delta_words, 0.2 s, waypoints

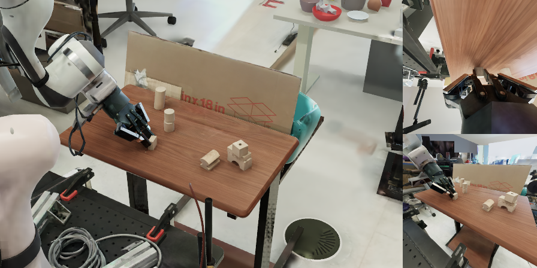R -146 851 1128, 64 74 -21, 30 1 95, 28. Camera 876, 0 59 80, 100 0 0

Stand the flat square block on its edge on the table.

R right 11 up 10 near 1 cw 1 tipright 3 close 28
